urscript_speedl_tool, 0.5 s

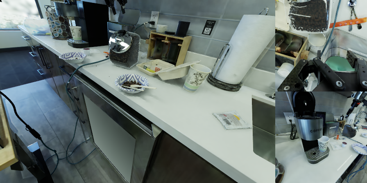R -112 -2 827, 29 93 24, -88 16 45, 62. Camera 282, 5 56 82, 100 -10 0

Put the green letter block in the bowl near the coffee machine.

speedl(in_tool([0.078, -0.125, -0.001, -0.04, 0.12, -0.62]), a=5)
rq_move(78)
